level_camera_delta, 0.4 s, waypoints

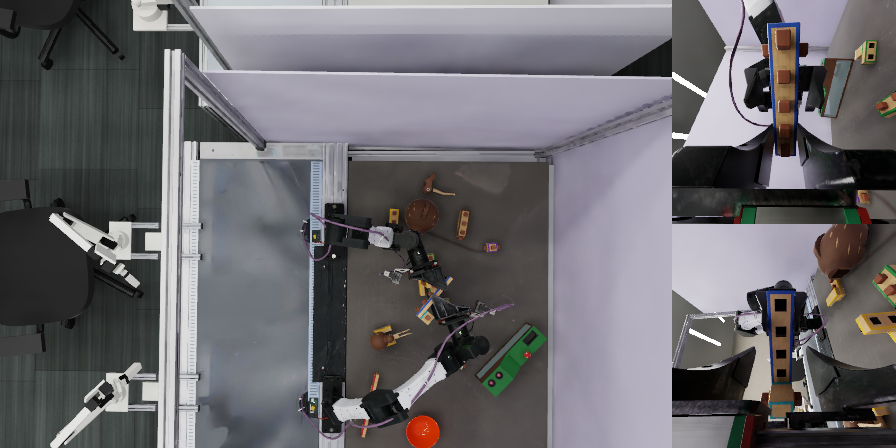R 264 1776 -193, -32 9 94, 1 100 -9, 81. L 286 1779 -163, 32 -12 -94, 3 99 -12, 31. Camera 2009, -3 100 2, 100 3 0

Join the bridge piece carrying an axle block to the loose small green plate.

R504498486500500500501 L499498500500500500469
